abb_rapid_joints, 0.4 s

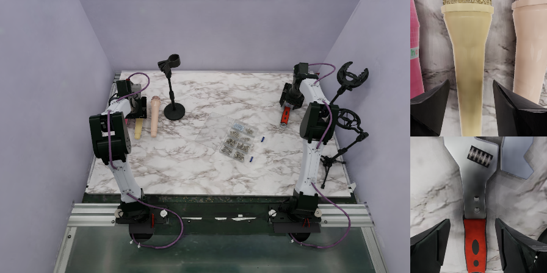R joints -7 143 125 -51 4 13, 535 -377 21, 36 -12 -92, -35 -94 -1, 55. L joints 10 115 79 -22 6 7, 462 375 33, 55 -1 -83, 1 -100 2, 54. Camera -186 60 936, 51 -1 -86, 0 -100 1
T_ROB_R: MoveAbsJ [-7.1,142.5,124.8,-50.6,4.3,13.0], vmax, fine, tool0;
T_ROB_R: g_MoveTo 54.9;
T_ROB_L: MoveAbsJ [9.8,114.9,79.2,-21.9,6.3,7.2], vmax, fine, tool0;
T_ROB_L: g_MoveTo 53.7;

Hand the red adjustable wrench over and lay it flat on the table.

T_ROB_R: MoveAbsJ [-7.3,143.1,124.6,-51.4,3.9,12.9], vmax, fine, tool0;
T_ROB_R: g_MoveTo 54.1;
T_ROB_L: MoveAbsJ [9.9,112.0,80.9,-24.2,6.6,7.0], vmax, fine, tool0;
T_ROB_L: g_MoveTo 54.4;
